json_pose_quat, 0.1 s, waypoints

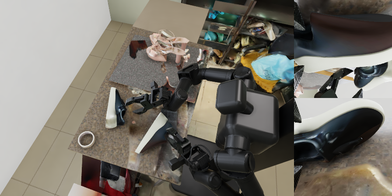R 577 54 85, 76 33 -57, -60 -2 -80, 73. L 308 122 84, 73 -50 -47, 32 -36 88, 62. Camera 297 515 1101, 17 -49 -86, -94 -33 0
{"right": {"position": [0.577, 0.054, 0.085], "rotation": [0.415, -0.682, 0.565, -0.210], "gripper": 0.073}, "left": {"position": [0.308, 0.122, 0.084], "rotation": [0.443, 0.780, 0.355, 0.264], "gripper": 0.062}}

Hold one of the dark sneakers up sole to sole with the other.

{"right": {"position": [0.594, 0.071, 0.076], "rotation": [0.430, -0.676, 0.562, -0.203]}, "left": {"position": [0.313, 0.113, 0.078], "rotation": [0.442, 0.782, 0.354, 0.262], "gripper": 0.061}}
